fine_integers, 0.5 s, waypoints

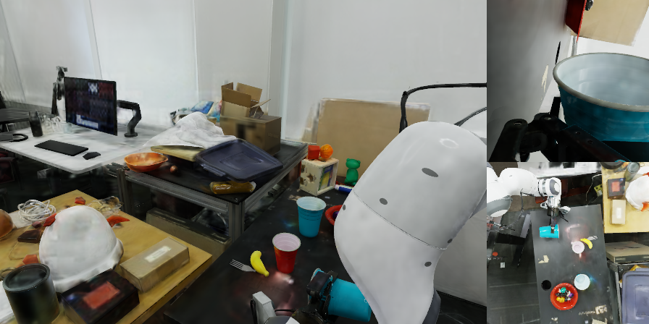R 486 115 88, 17 -98 -4, 19 -1 98, 87. Camera 240 606 588, 71 -61 -35, -65 -76 1
48647,11484,8765,15879,2907,-151,8700

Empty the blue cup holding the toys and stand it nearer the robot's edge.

48566,11715,8725,15829,2992,-353,8700
